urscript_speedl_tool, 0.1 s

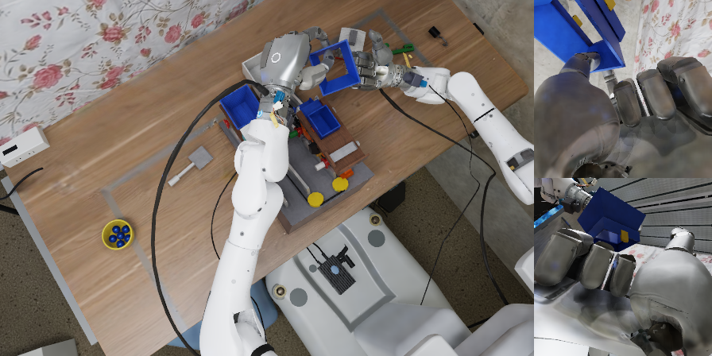R 190 820 495, -32 -92 -22, 91 -36 18, 67, tips -71 -123 238, -67 -203 239, -29 -143 139, -8 -143 134, 11 -149 126. L 128 776 463, 62 63 47, -40 -27 88, 0, tips -56 161 214, -57 170 216, -33 153 124, -12 156 120, 8 161 112. Camera 1205, 0 97 24, 100 0 0

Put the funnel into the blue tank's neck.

speedl(in_tool([-0.019, 0.030, -0.015, 0.00, 0.00, 0.00]), a=5) # right
rq_move(69) # right
set_thumb([0.000, 0.000, 0.000]) # right
set_index([0.000, 0.000, 0.000]) # right
set_middle([0.000, 0.000, 0.000]) # right
set_ring([0.000, 0.000, 0.000]) # right
set_little([0.000, 0.000, 0.000]) # right
speedl(in_tool([0.139, -0.075, 0.084, 0.46, 0.44, -0.76]), a=5) # left
rq_move(255) # left
set_thumb([0.000, 0.000, 0.000]) # left
set_index([0.000, 0.000, 0.000]) # left
set_middle([0.000, 0.000, 0.000]) # left
set_ring([0.000, 0.000, 0.000]) # left
set_little([0.000, 0.000, 0.000]) # left
